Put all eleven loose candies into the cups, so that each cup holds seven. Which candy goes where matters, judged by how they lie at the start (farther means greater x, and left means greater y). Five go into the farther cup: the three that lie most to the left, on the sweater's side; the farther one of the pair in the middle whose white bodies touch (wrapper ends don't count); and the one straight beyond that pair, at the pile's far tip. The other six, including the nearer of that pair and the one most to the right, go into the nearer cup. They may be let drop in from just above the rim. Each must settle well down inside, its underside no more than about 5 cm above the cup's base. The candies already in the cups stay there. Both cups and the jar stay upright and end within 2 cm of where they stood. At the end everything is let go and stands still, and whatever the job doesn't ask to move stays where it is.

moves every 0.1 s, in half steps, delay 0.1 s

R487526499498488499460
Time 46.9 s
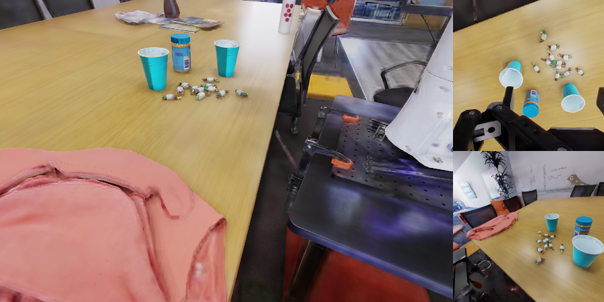C537 R525471440494599515443509419089e619409350

R472552500498478499460
R460576499496468499460
R453590499496464499465
R451594500494462500475
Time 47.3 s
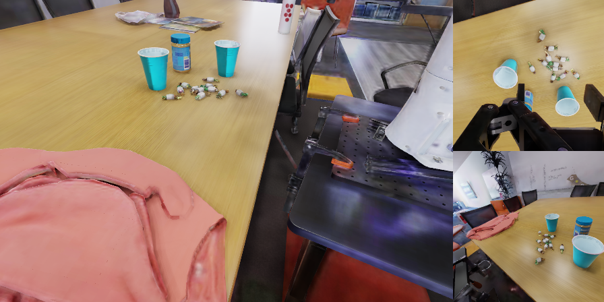C537 R522478440494599514451509414062e617408352

R449592497494460500485
R449590497494460500494
R449588497496460500500
R449588497496460500500
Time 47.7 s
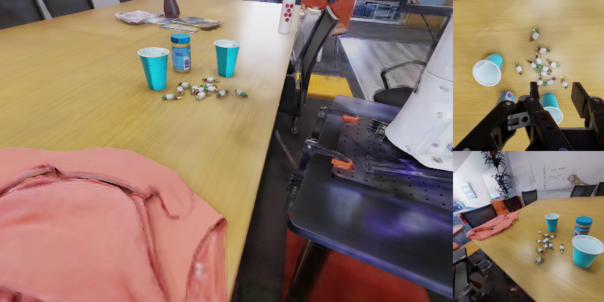C537 R515491440493599511468508406041e611407358

R449588497496460500500
R451588498494460500500
R451588500494460500500
R451588500496462500500
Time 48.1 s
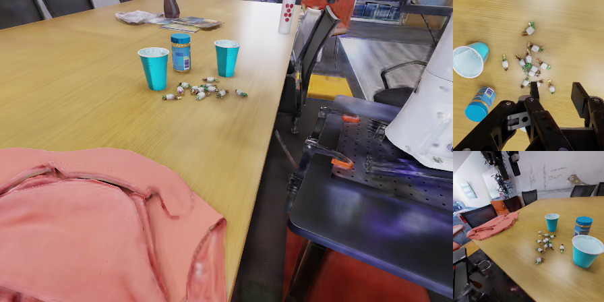C537 R508504440493599508487507401041e604406363

R450588502496462499500
R450588502496460499500
R450586502496460499500
R449586503496460499500
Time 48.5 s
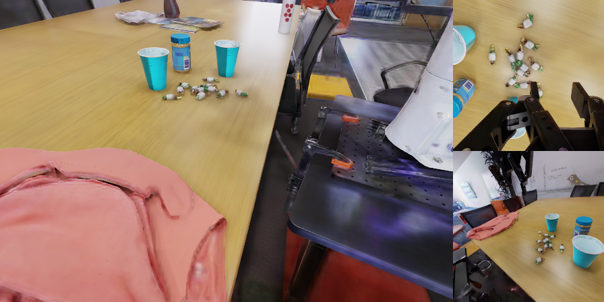C537 R502518439493600505506505400041e594407368

R448584507496462499500
R445584508499462497500
R444586510499462497500
R445586508499460497500
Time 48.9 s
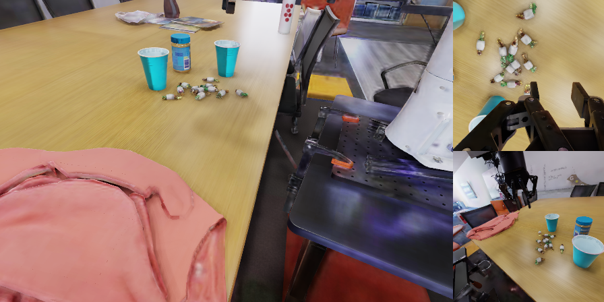C537 R496531439494600502525504403041e582409373

R445588508499460497500
R443588507499460497500
R444590506498462499500
R444590506498462499500
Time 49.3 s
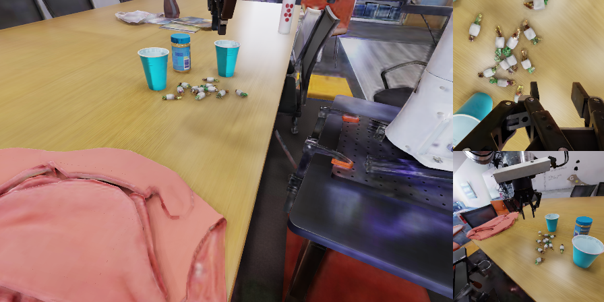C537 R491544439496600501543503410041e570414377

R446592506498462499500
R449592510499462497500
R451592510498462499500
R463566511498472499500
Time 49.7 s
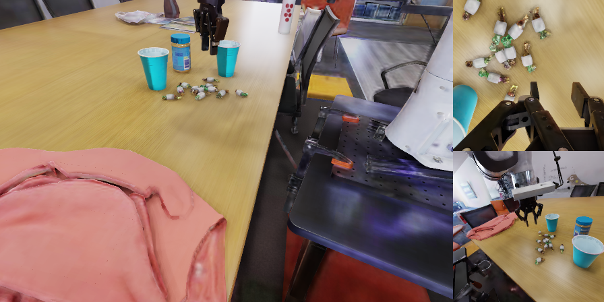C537 R485558438499600501560501420041e560420381

R466560510497474501500
R470554510499476502500
R470550510499476502500
R475536507499482502500
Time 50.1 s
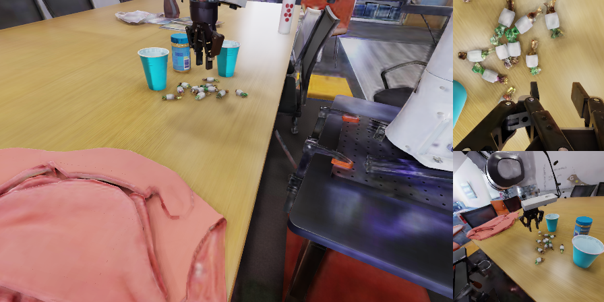C537 R481568439500600500570500429041e552426385

R480534507499484502500
R484528509499486502500
R486526507499486502500
R486524507499488502500
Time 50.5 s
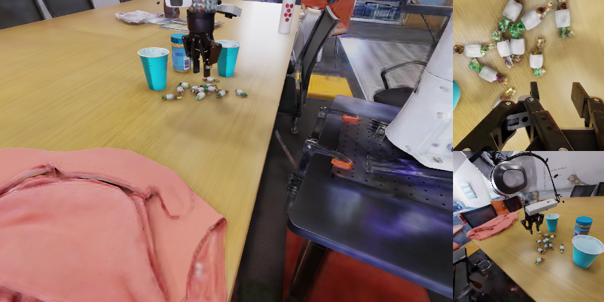C537 R480573439501600500575500434041e549430387

R488522508499490502500
R488520508499490502500
R488518508499490502500
R488518508499488502500
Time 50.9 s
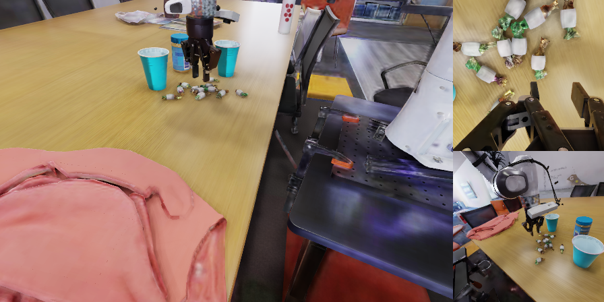C537 R479577439501600500578499437041e547432388

R489512506499490502500
R491508507501494503500
R491502507
R493498508
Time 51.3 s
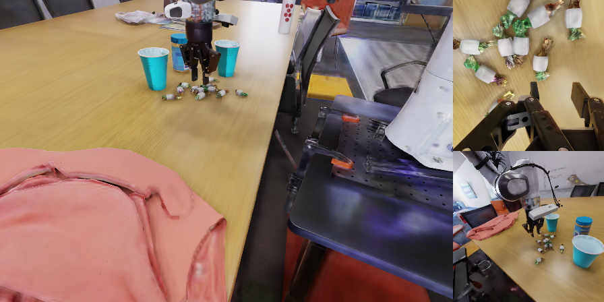C537 R479579439501600500579499439041e546434389

R493498506
R493498506
R496498505
R499498504
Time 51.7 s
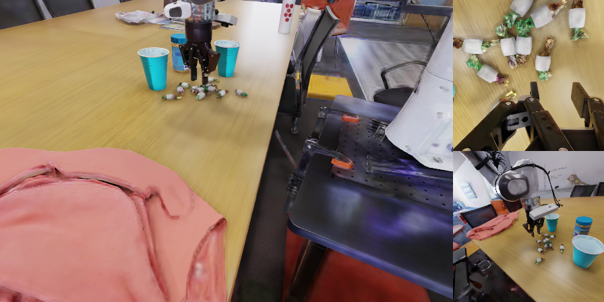C537 R478579439500600500580500440041e546434389

hold
hold
hold
hold
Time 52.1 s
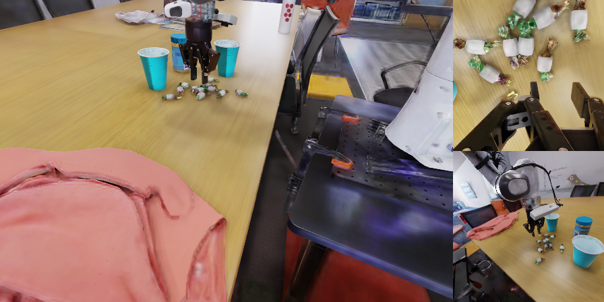C537 R478579440500600500580500440041e546434390

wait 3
R499506502
R499512502
R499518504
R498522506500502500500
R497524507
R497524507
R495522507498504499500
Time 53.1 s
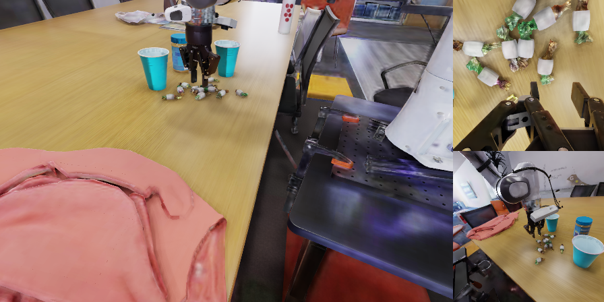C537 R478581440500600500580500440041e545435390

R495522507
R493522506
R494520504500506500500
R495520502
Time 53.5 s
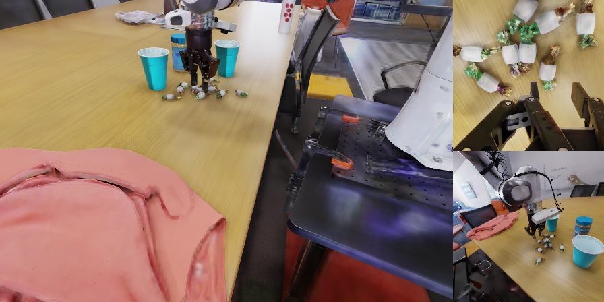C537 R478584441501600500580500440041e544437391

R496520500
R496522500
R496522500
R496524500
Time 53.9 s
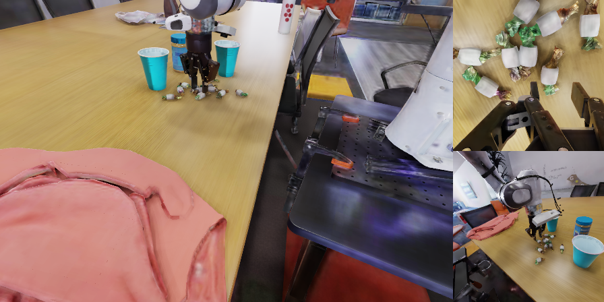C537 R478587441501600501580500440041e543439392

R496524499
R496524499499506502500
R496522499499506502500
R496522499497506501500
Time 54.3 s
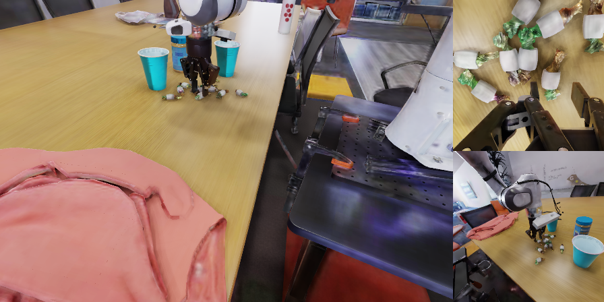C537 R478590441501600501580500440041e542441393

R496518500497506501500
R496516500497506501500
R496516499
R496514499
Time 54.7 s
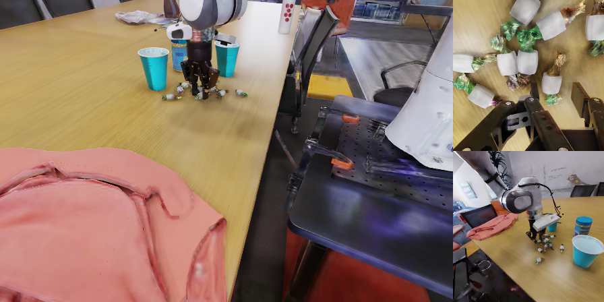C537 R478592441501600500580499440041e541443394

R496516499
R496514499
R496514499
R496516499
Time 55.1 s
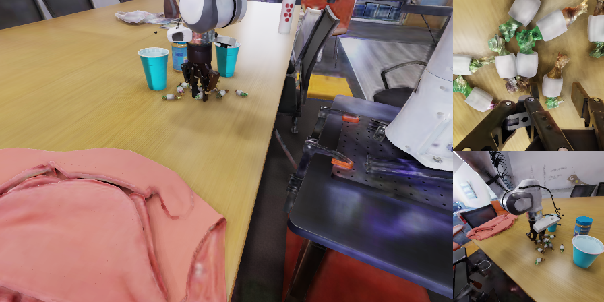C537 R479594441501600500580499440041e541444394

R496520499
R496522499
R500500500500500500500
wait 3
R500496500
R500490500
R500490500500500500460
R500490500500500500460
R503492499500500500462
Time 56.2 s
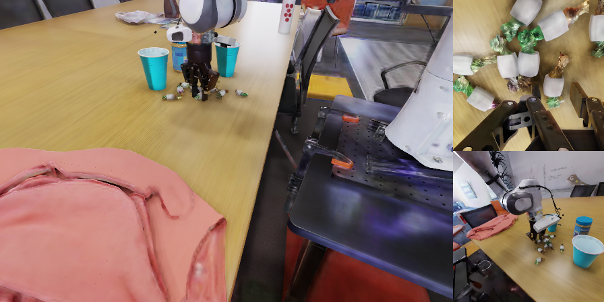C537 R478594442500600500580500439033e541444394

R503492497500500500472
R505494498498500499482
R505494498498500499483
R506494496498500499483
R506494496
R506494496
